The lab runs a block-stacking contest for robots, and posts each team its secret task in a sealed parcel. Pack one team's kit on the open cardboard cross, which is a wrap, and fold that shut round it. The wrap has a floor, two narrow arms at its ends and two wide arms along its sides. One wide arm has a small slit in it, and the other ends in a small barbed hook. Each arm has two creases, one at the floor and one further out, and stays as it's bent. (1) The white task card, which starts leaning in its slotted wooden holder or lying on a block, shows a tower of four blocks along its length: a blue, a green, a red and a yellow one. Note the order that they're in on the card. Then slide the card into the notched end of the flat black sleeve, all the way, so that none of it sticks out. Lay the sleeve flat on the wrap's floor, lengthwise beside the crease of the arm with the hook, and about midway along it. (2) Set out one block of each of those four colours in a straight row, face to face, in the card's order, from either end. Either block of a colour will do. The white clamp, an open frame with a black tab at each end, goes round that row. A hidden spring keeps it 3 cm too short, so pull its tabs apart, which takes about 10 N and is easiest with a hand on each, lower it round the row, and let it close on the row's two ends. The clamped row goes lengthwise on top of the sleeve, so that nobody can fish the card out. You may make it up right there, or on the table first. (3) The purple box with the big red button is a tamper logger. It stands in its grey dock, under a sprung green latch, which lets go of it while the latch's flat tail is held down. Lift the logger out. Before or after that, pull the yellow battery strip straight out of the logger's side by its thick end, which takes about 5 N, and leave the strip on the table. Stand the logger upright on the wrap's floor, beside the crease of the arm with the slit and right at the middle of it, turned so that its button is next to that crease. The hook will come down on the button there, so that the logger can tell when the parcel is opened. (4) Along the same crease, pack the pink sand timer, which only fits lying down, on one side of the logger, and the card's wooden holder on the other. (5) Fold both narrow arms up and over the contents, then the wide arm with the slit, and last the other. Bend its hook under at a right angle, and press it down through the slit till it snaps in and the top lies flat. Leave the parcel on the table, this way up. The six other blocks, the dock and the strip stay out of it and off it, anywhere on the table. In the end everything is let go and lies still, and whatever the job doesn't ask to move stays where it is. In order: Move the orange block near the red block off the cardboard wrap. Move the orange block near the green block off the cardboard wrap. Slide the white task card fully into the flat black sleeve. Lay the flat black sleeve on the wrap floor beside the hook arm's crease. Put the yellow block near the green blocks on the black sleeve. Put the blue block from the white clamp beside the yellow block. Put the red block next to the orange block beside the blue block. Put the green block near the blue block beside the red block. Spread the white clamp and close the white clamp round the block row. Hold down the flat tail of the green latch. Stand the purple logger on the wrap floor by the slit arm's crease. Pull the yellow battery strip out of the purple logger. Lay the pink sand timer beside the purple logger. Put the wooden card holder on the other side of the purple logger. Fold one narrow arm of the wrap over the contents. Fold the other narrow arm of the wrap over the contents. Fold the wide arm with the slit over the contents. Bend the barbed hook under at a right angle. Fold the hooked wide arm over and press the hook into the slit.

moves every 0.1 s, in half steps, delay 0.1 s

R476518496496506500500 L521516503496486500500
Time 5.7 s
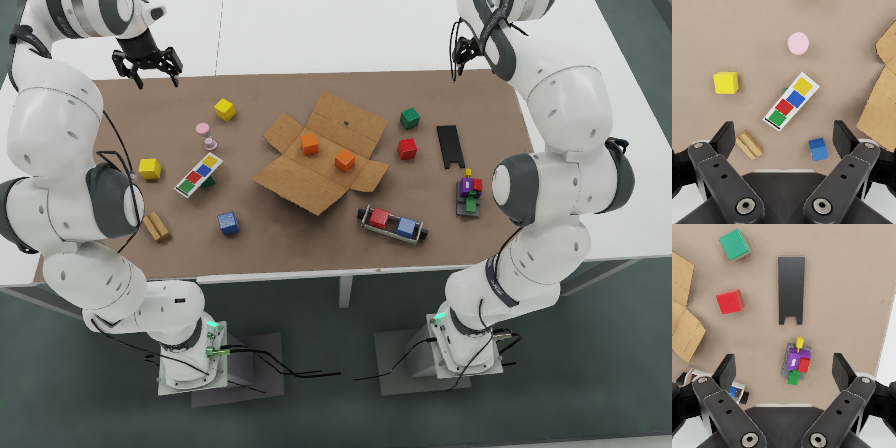C564 R594693455503600498600498506088e595641340 L386693441501600495600500508088e392641327

R452536493489514501500 L545532505490474498500
R412564485480524501500 L581556511483454497500
R384586482474532502500 L611576512479440493500
R365600480471536505486 L626586516475430490487
R362604479470538506486 L630588518474426488487
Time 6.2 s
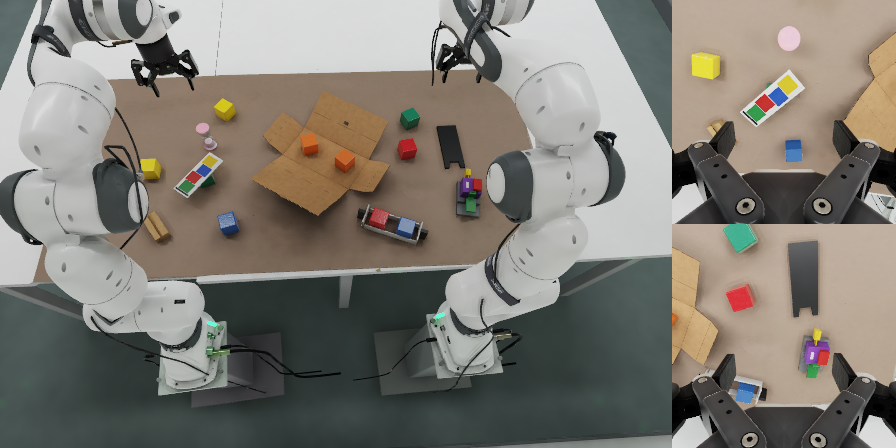C564 R582701453503599490600497495088e593643344 L397701442504599489595500530088e393642331

R364602478469540509487 L628584519475424486487
R366598477468540512500 L625580523479424484500
R367594479469540513500 L625578527482424482500
R365590480470540512500 L624578525484424481500
R364588483470540512500 L626582520485424478500
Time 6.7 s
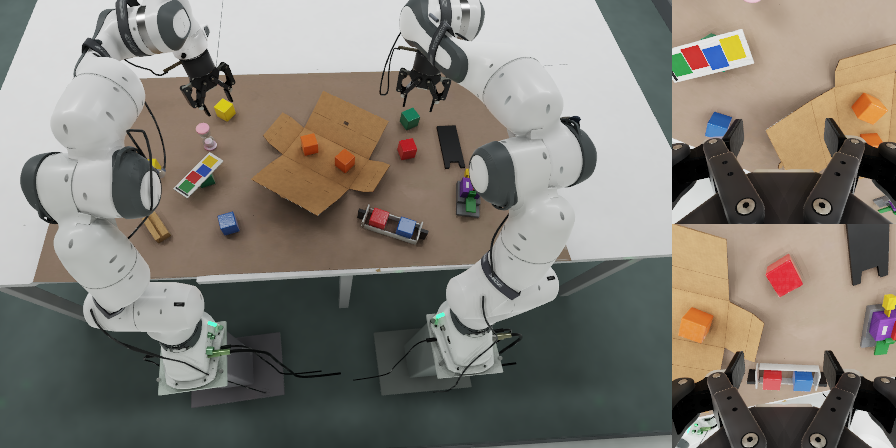C564 R557721449493596471596498471075e588648354 L421718446520596480571500571075e395646340

R361588486471540514500 L626584516485422478500
R359590490475540517500 L625584514487422478500
R360592492475540517500 L626584511488422477500
R360592489476542519500 L625584509492422475500
R361594484474542520500 L623584508494422474500
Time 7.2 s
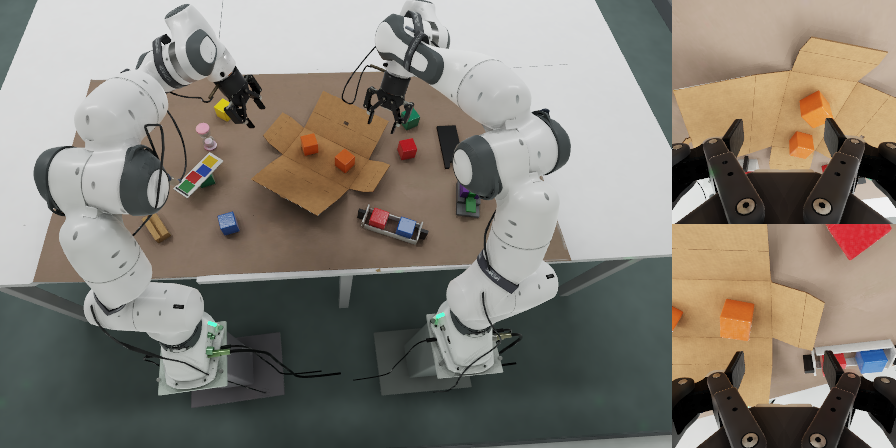C564 R532739445477588459586499449075e583654363 L445734451543590487530499595075e398648343

R378582483478538520500 L620584507496422475500
R396570485481532516500 L617582507498422474500
R432542489487522511500 L603572505500432478500
R462516495495514507500 L587562504500440482500
R479498497498510505500 L550538502499460489500
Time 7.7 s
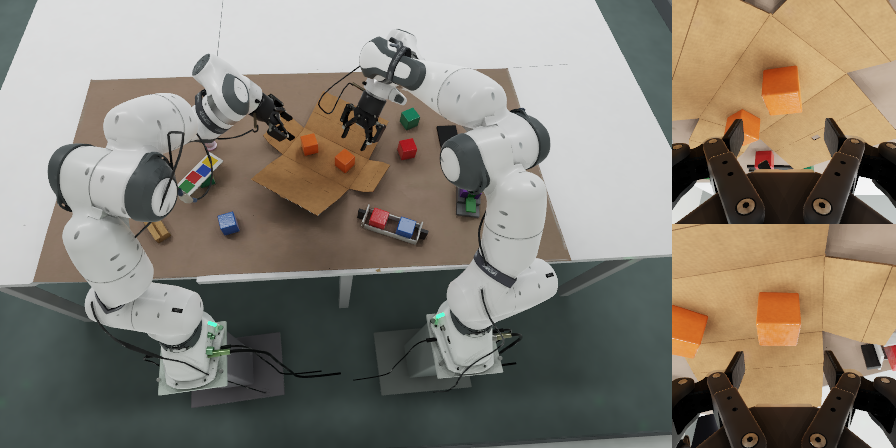C564 R513754443462580454576499435075e580660370 L469750454558581510484499599075e402648343

R487490497500508504500 L523516502499476494500
R489490496500506504500 L504500504498488496500
R491490496500506504500 L496492506498492496500
R493490495 L496492504499494498500
R496492493 L496492504501494497500
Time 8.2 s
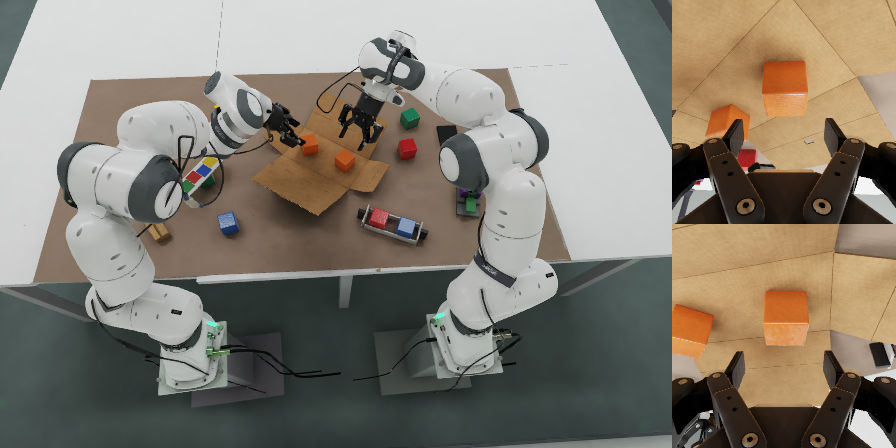C564 R511754443459579455574500433075e579660370 L474755453558579517473500596075e405649343

R499494494 L497492504
R502498495 L498494501
L499494498
L498496496
L498496496
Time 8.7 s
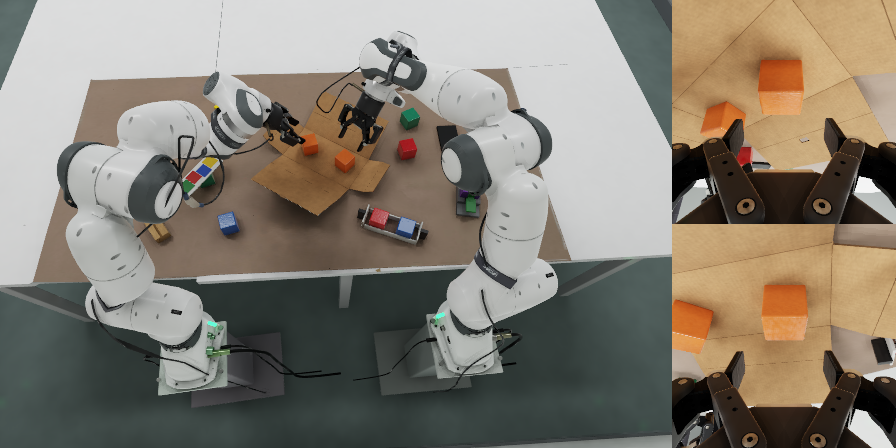C564 R511753442458579455573500432075e580659368 L473754454559579518470500595075e405649343

L498496496
R499500503 L498498496
L498500496
L497502495
L498502496
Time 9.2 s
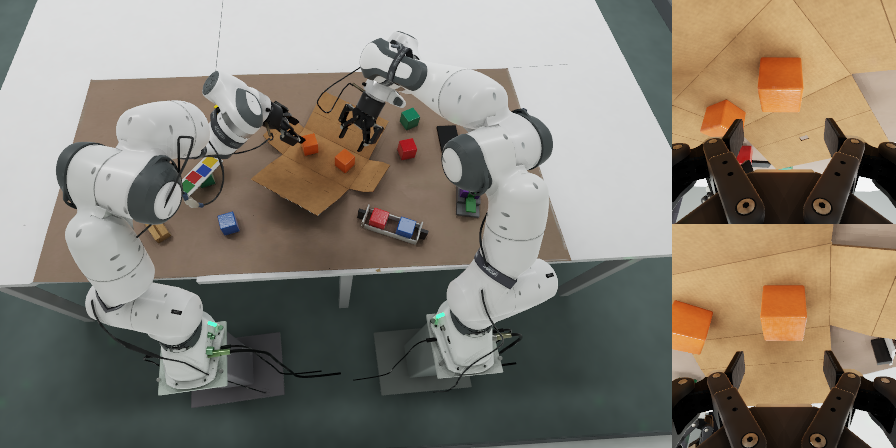C564 R511753442458579455573500432075e580659368 L473753454559579519470500595075e405649343

R499500503
R499500503
R499500503
R499500503
R494528496 L514526502
R490556489 L526554503
R487574482 L535574507
R484586477 L542588513
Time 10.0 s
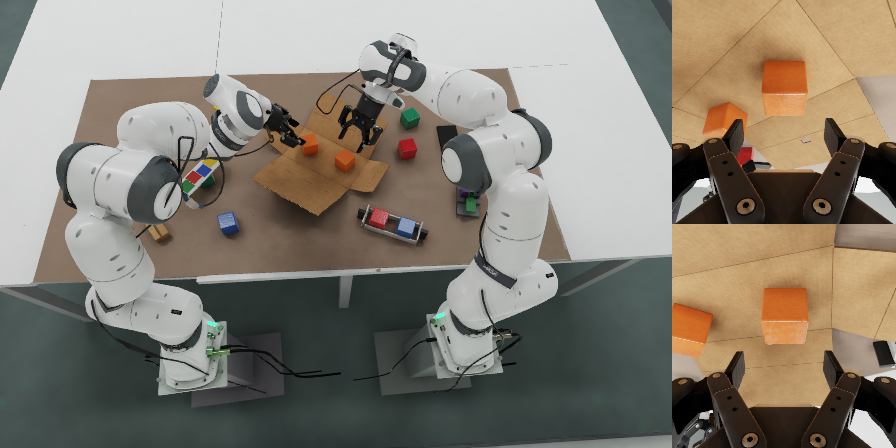C564 R510756442458579456573500431075e580659369 L474756453559579519470500595075e405649344

R484576477 L540584518
R486564480 L538574522
R488540486 L533548526
R494522492 L527526527
R496510496 L522512527
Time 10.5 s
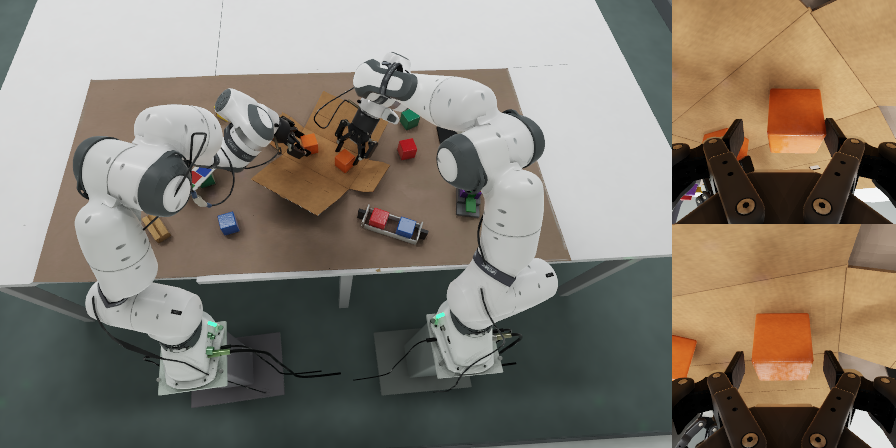C564 R508768439458579455573500431075e578662371 L477768452558579518470501595075e407653349

R498506496 L521506525
R498506496 L521506523
R498506496 L520508522
R501506497 L519510520
R502504499 L512512516
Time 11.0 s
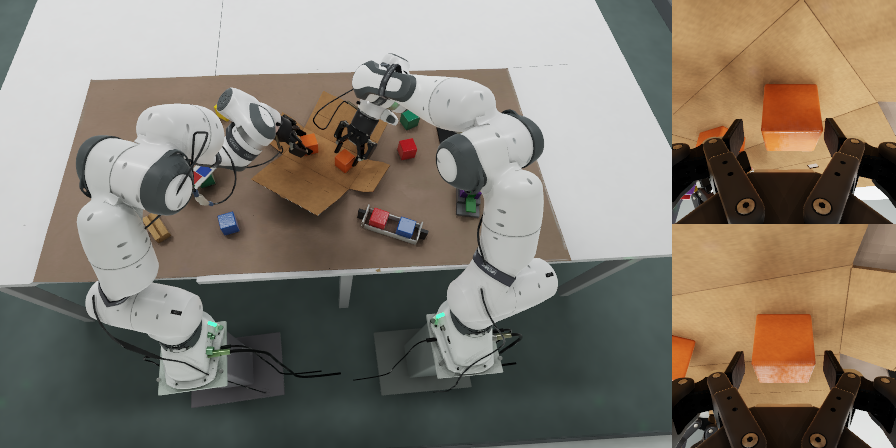C564 R507768438458579455573500432075e578662371 L479768454559579518470500595075e407654351

L505510511
L500504504
hold
L496494497
L496494496
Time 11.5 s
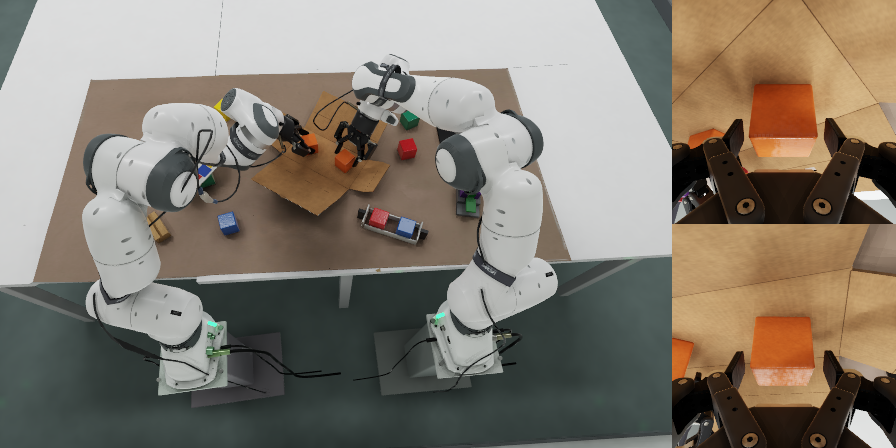C564 R508769438458579455573500432075e578662371 L480770456559579518470500596075e408656353

L497494495
L497494495
L497494495
L497494495
L497494495
L498496492
L498498492
L498502492
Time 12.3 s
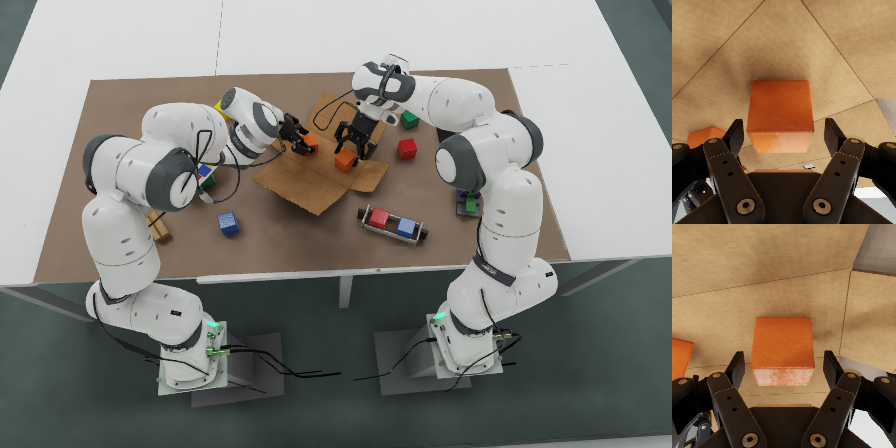C564 R508769438458579455573500432075e578662371 L480769456559578519470499595075e408656353

L496504491
L496504493
L496502493
L498500496
hold
hold
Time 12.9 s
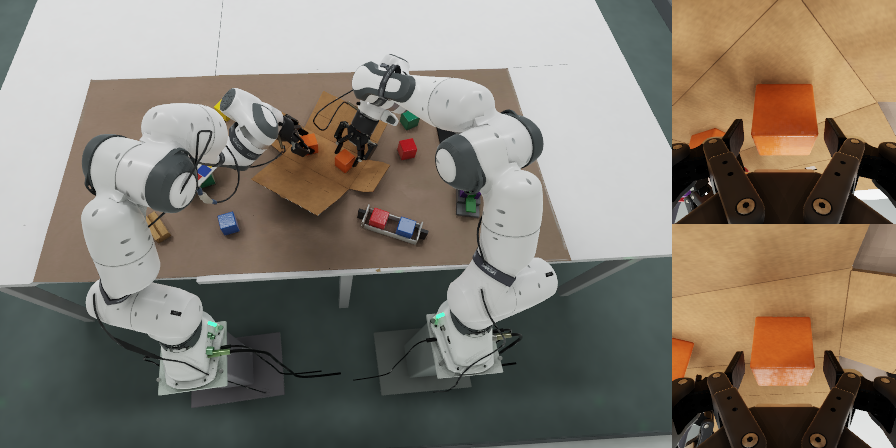C564 R508769438458579455573500432075e578662371 L480769455559579519470500596075e408655352

hold
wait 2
R500498500500500500460 L502500499497500499460
R500498500500500500460 L502500499498500501460
R500498500500500500460 L500500500500500500460
R500498500500500500460 L501498502500500500460
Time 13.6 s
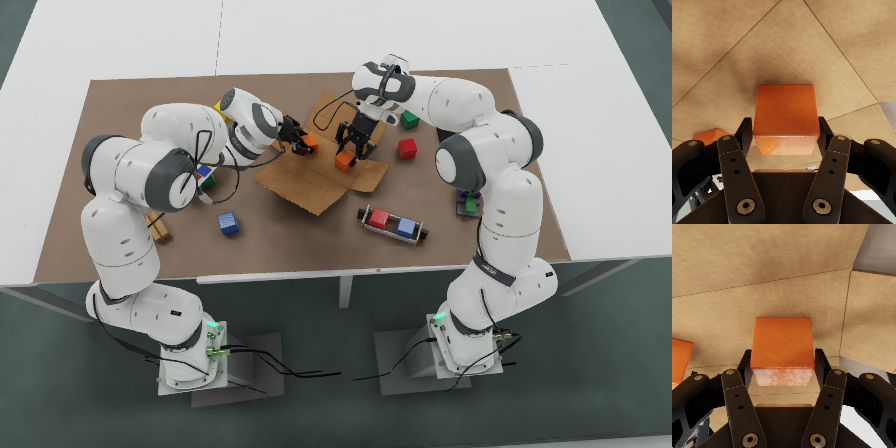C564 R508769438458579455573501432055e578662371 L480769455559579518471500596055e408655352

R500500500499500498460 L501498502500500500460
R500500500499500498460 L501498502500500500460
R500500500499500498460 L501498502500500500460
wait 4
R502470499 L501468502
R502438499 L501438502
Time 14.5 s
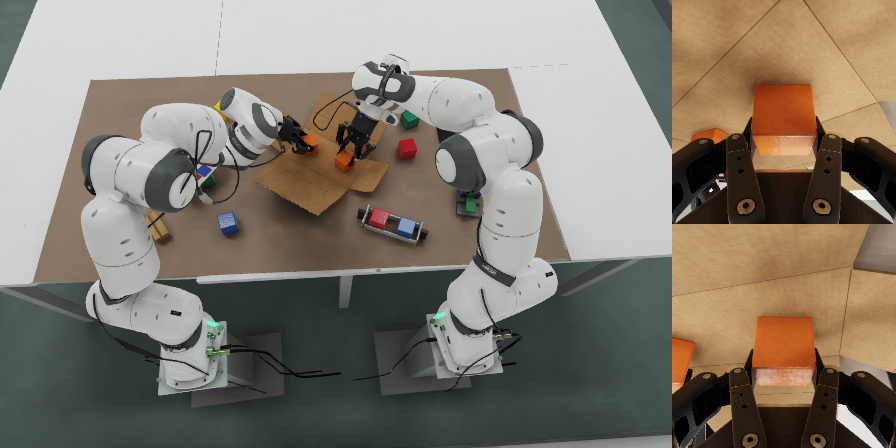C564 R507769438458579455573500432050e578661370 L480769455559579518471500596050e408655352

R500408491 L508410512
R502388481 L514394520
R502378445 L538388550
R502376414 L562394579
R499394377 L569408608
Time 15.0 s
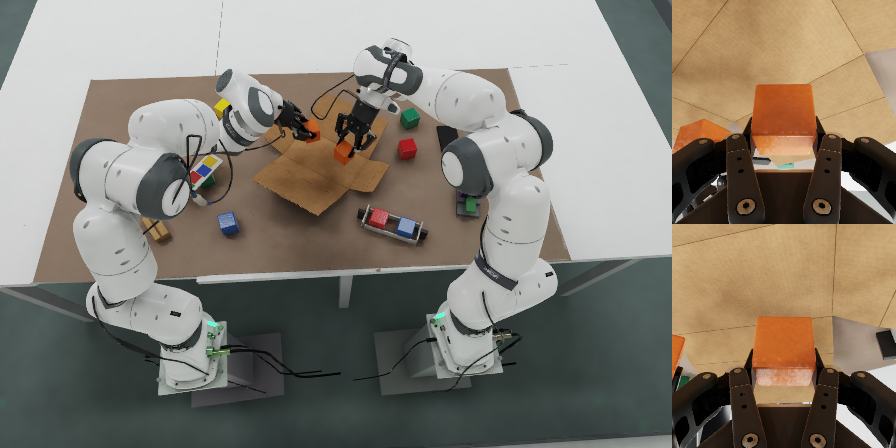C564 R507752435458579454574500432050e579656364 L483751458559578518470501595050e408652347

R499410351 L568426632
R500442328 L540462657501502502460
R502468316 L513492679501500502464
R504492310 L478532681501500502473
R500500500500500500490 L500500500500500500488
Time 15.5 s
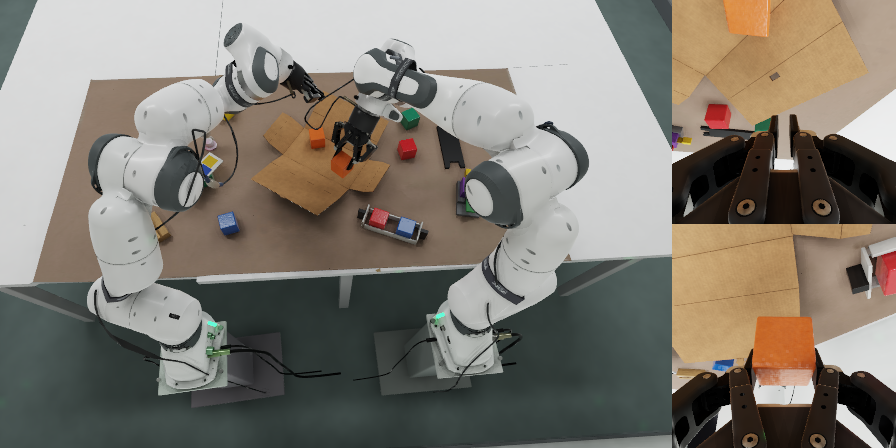C564 R504736410460578453575499434050e583644345 L489734477559578518470500595007e411657354

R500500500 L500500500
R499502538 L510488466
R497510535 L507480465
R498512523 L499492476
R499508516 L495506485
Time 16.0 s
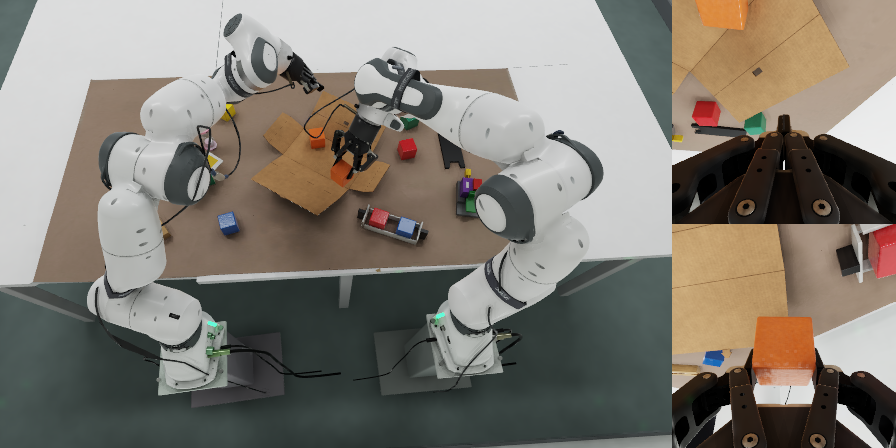C564 R504735405459579454575500434050e585642338 L489733481560578518471500596000e411662359

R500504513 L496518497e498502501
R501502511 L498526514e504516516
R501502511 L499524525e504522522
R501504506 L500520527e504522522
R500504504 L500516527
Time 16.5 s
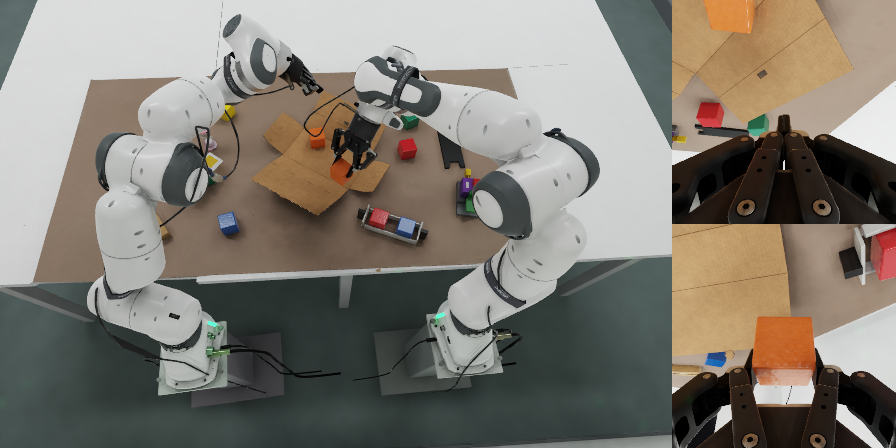C564 R504736406459578453575499433050e585642340 L489733480560578517471501596000e411661358

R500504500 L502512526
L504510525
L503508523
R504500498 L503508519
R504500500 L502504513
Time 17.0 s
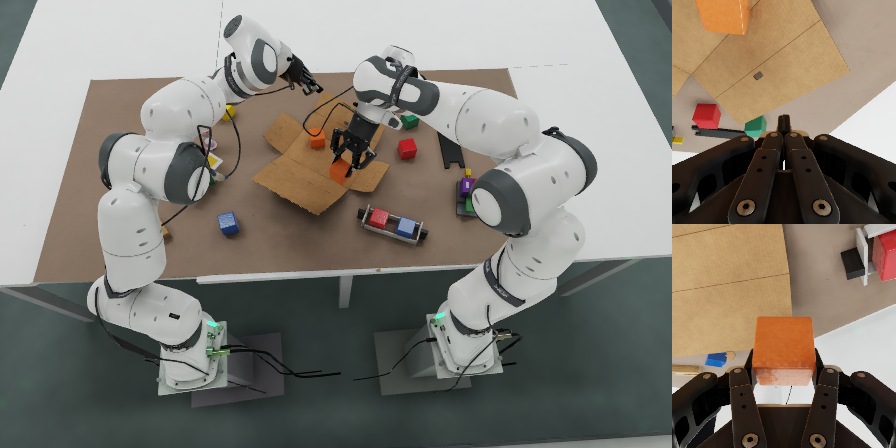C564 R504736407459578452575499434050e584643341 L489735482560578518470501595000e411662360

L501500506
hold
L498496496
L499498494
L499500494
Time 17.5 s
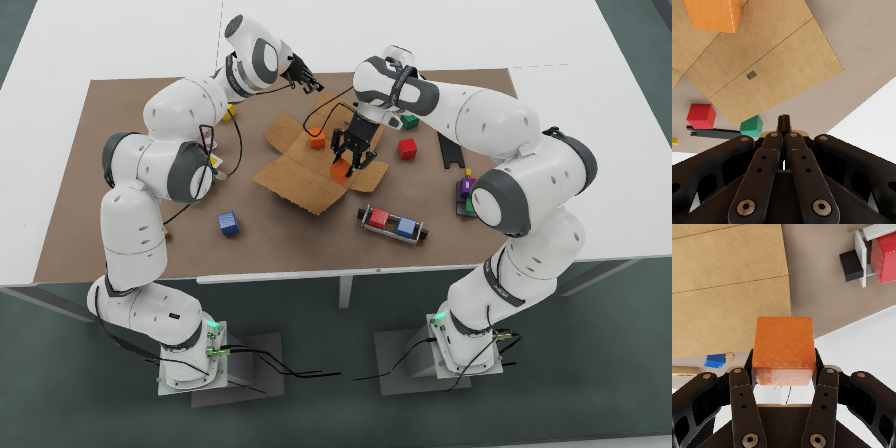C564 R504736407460578453575499434050e584643341 L489735484560578518470500595000e412664361

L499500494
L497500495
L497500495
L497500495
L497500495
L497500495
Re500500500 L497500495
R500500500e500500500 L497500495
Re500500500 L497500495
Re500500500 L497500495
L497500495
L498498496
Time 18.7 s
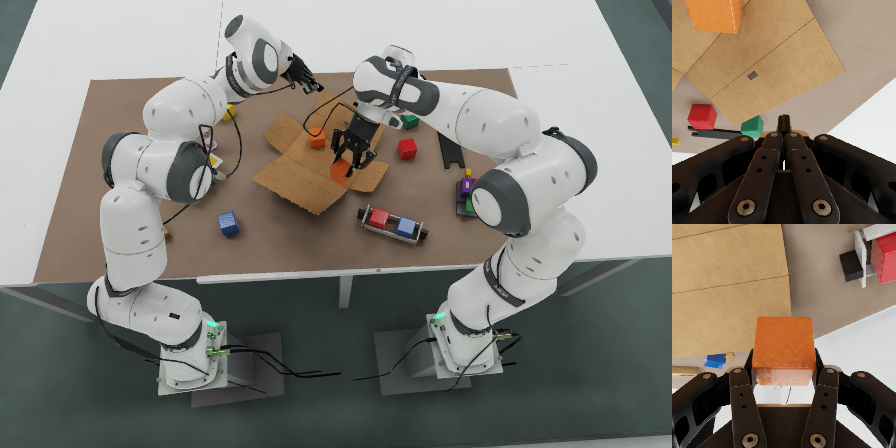C564 R504736407460578453575499434050e584642341 L489735483560578518470500596000e412663361

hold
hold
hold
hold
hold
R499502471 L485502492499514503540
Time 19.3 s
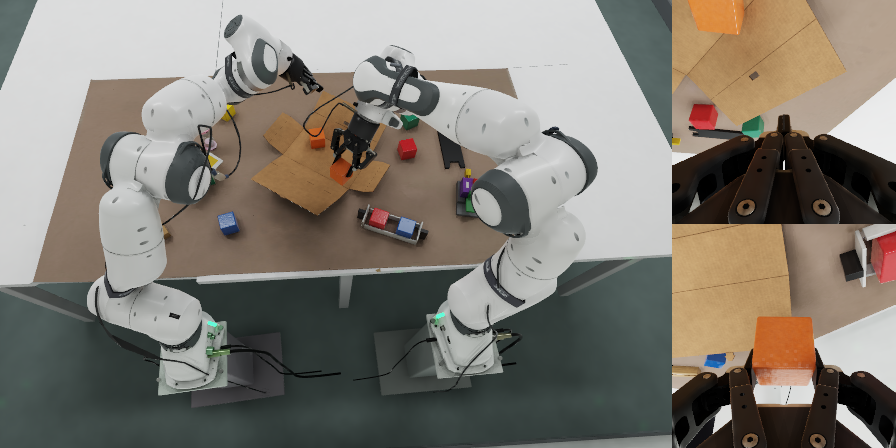C564 R504736407460578453575499434050e585642340 L489735483559578518470500596000e411663360

R500502442 L469502482496528506540
R499502395502502499490 L444502468497550513540
R501502359 L425496461496566515540
R500516348504508503490 L420490460499574516540
R498530347504512504490 L425488461502578517540
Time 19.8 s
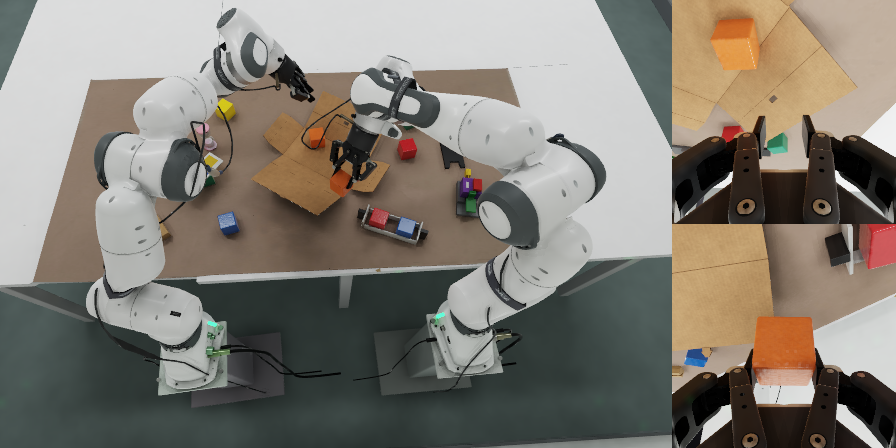C564 R504737395463579451577497437050e586640333 L480737477556583504492501600042e408663361

R499564369503514505490 L444494463504580516530
R501594390502514504490 L460500464505582515518
R499622413500512504490 L479504466507582514506
R496638428498510505490 L488506468507582514500
R494624452498508505490 L499506467509582513500
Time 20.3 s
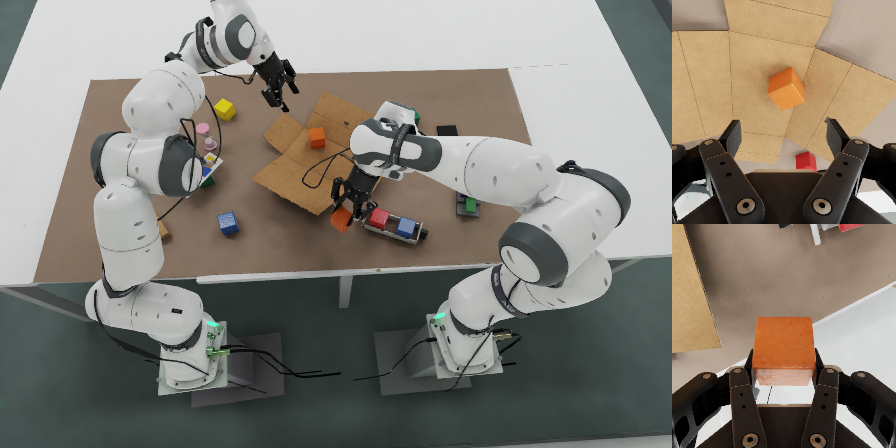C564 R505751373462581455575499434050e589638319 L467735466540590482539501592078e406665364

R490606471496506506490 L505506466511582513500
R485576487496506506490 L509506464512582512500
R480556496496506506490 L509504460515582513500
R479534499496506506490 L508504458514584511500
R479520499496506506490 L503500452516584510500
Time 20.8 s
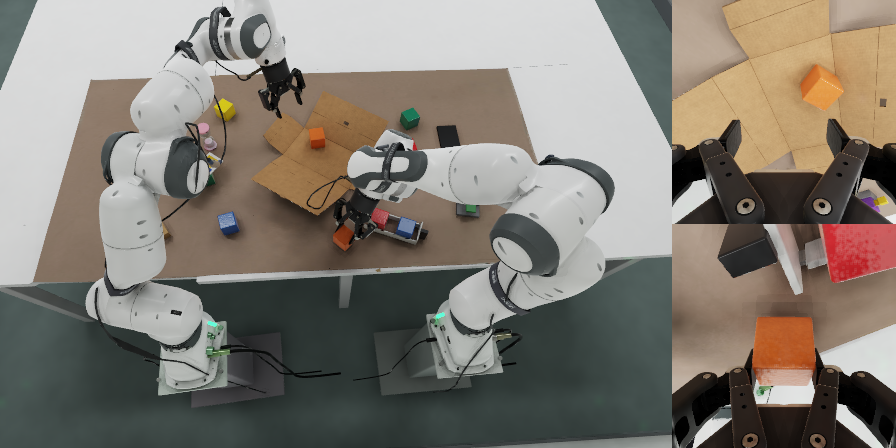C564 R506767368462581455575499434050e586639324 L466736459520595475578500563078e409666364

R479510499496508506490 L502502445516582510500
R479504499498508505490 L501508439517582507500
R479504499498506505490 L513526436519582506500
R479504499498506505490 L522542436520582504500
R483504497497506504490 L536568433521582501500
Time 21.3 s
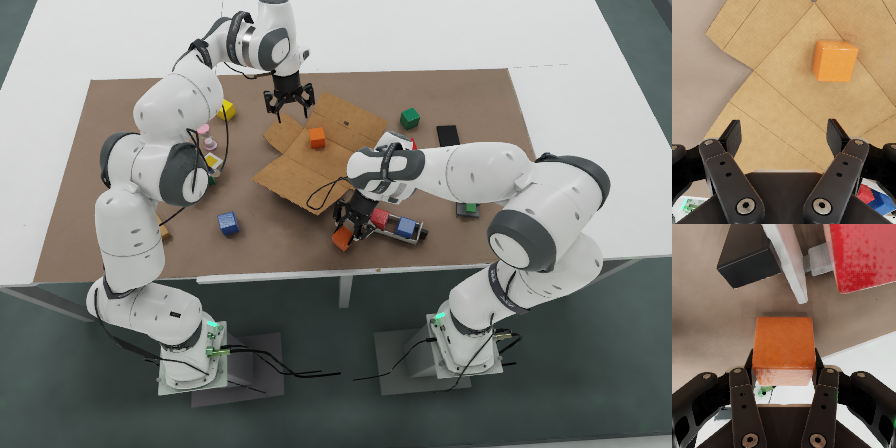C564 R505769368460580455575500433050e586639325 L468738451504598481598500518078e412661358

R490506498 L547586432521582501500
R497506499 L557604434521582498500
R501504502 L564614435521580496500
L559604444518572496500
L550590453513562496500
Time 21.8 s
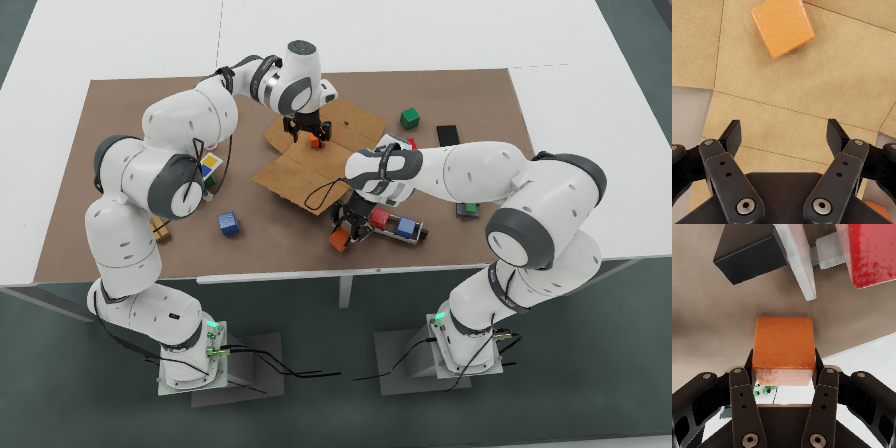C564 R504770368458579455573500432050e585639326 L480755440499600495595500469078e413655350

L526554471510542497500
L508524489505524497500
L497502504502512499500
L493492508503508501500
L494492510503506501500
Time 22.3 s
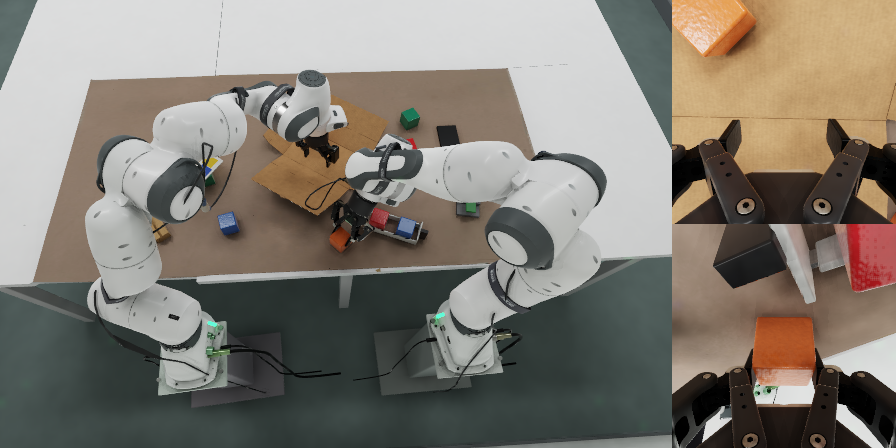C564 R504770368458579455573500432050e585639326 L486765434500600499587499450078e414655349

L493494508
L495498507
L496500504
hold
hold
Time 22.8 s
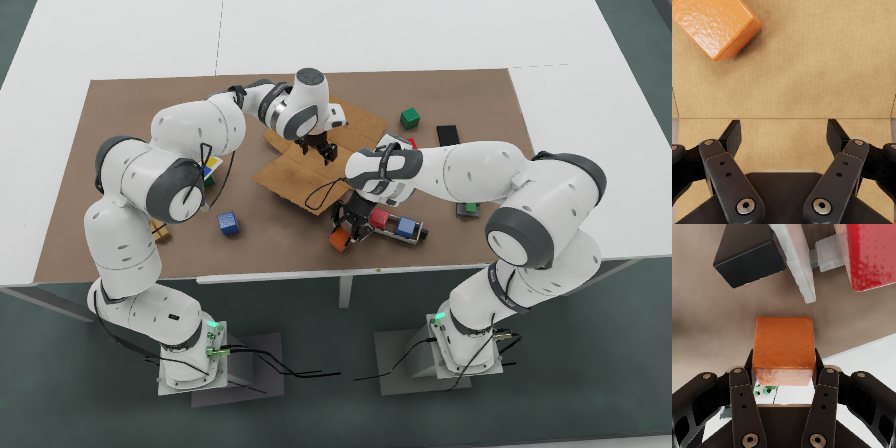C564 R504770368458579455573500432050e585639326 L485764436500600500586500448078e414654349

L505502497
L504500498
hold
hold
hold
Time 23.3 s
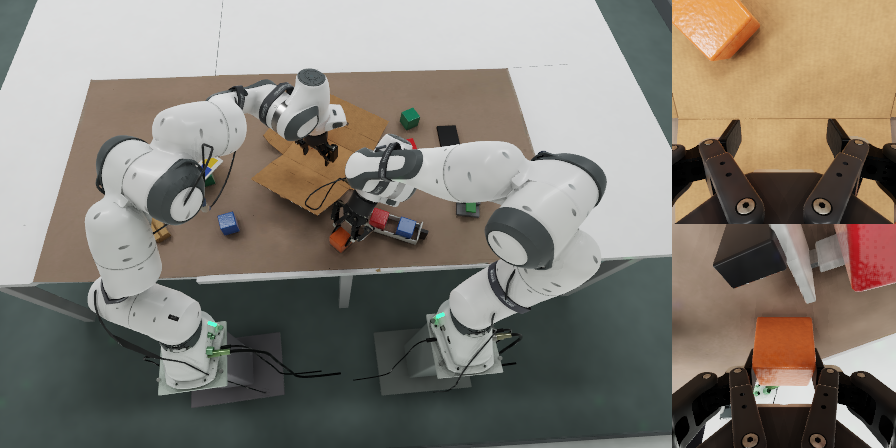C564 R504770368458579455573500432050e585639326 L485764435499600500585501448078e414654348

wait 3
R502498499500498500517 L502522499
R502498499500498500517 L502544499
R502498499500500500517 L502564499
R502498499500500500512 L503578501
R508480503 L504574504
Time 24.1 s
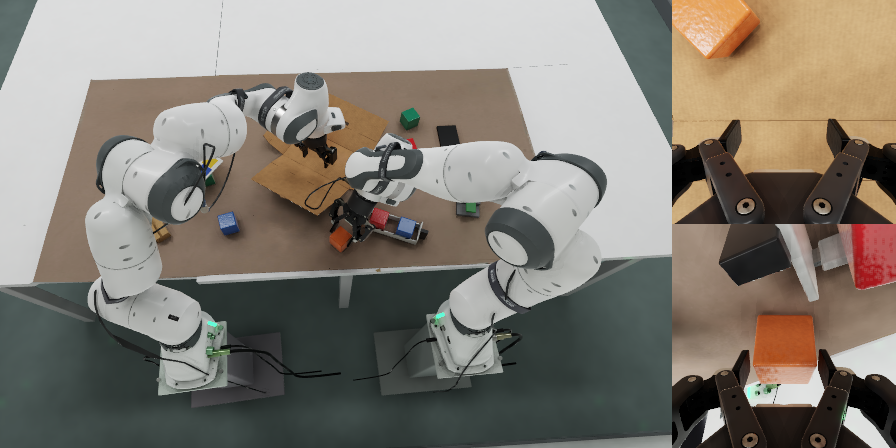C564 R503769368458579456573501432066e585639326 L484768435500600500585500448078e415655349

R513462509 L505564506
R523430520 L505554506
R534404528500502496500 L505546506
R549386531508516485521 L505534506
R560380531515528477521 L505524506
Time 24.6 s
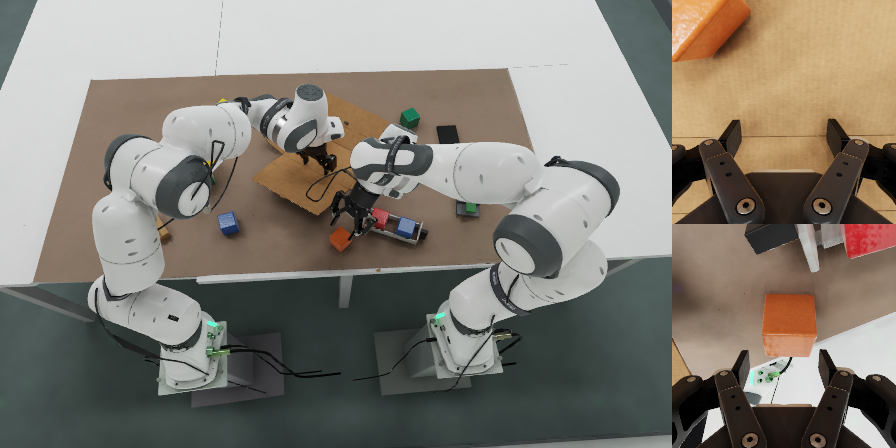C564 R504759371456578456573502431067e589639320 L484777435501600500585499448078e416657352

R570384523523542466521 L505516506
R579392515527552460509 L505512506
R587424508528560453500 L505512506
R592454506527562451500 L504512504
R594488509523564448500 L504510504
